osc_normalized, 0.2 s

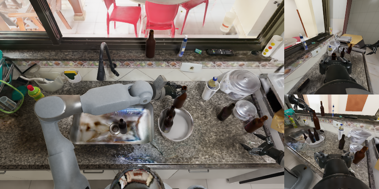R 301 -581 213, 71 41 -57, 49 -87 -1, 102. L 523 -242 357, 39 -78 -49, -90 -44 -1, 26. Camera 0 -4 1151, 52 -2 -85, -1 -100 1

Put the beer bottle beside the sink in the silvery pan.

[0.000, 0.000, 0.000, 0.000, 0.000, 0.000, -1.00, -0.029, -0.032, -0.075, 0.004, 0.009, -0.035, 1.00]
